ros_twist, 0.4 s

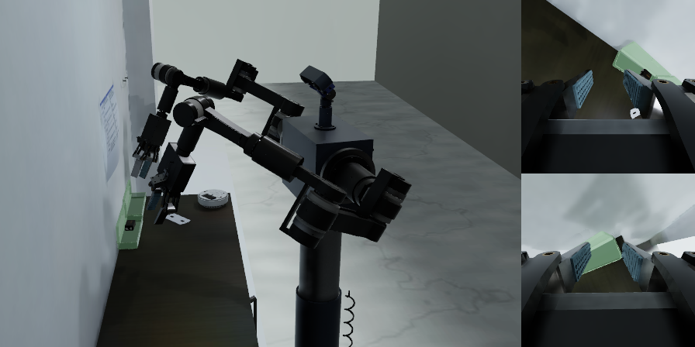R 603 -275 90, 43 15 -89, -52 -76 -38, 47. L 599 154 127, 35 -28 -89, 25 -89 38, 47. Base. Head 0 40. Camera 751 1683 793, -26 -90 -34, -96 28 0

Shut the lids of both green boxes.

right_twist: {linear: {x: 0.000, y: 0.000, z: 0.000}, angular: {x: 0.00, y: 0.00, z: 0.00}}
right_gripper: {position: 0.049}
left_twist: {linear: {x: 0.137, y: -0.110, z: -0.060}, angular: {x: 0.00, y: 0.00, z: 0.00}}
left_gripper: {position: 0.049}
cmd_vel: {linear: {x: 0.000, y: 0.000}, angular: {z: 0.000}}
head: {pan: 0.00, tilt: 0.00}
